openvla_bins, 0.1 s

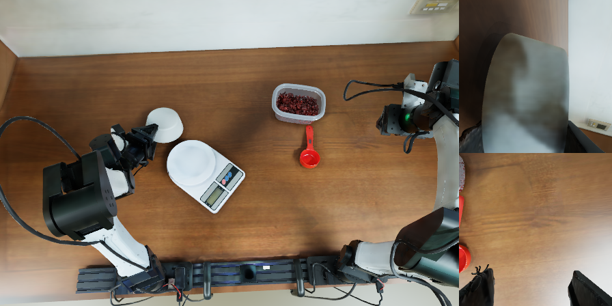R 402 -69 748, 3 2 100, 99 12 -4, 45. L -227 -60 909, 41 -61 68, 17 -67 -72, 51. Camera 864, 0 -39 -92

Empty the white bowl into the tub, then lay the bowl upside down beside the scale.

128 128 128 128 128 128 124 128 128 129 128 128 128 119
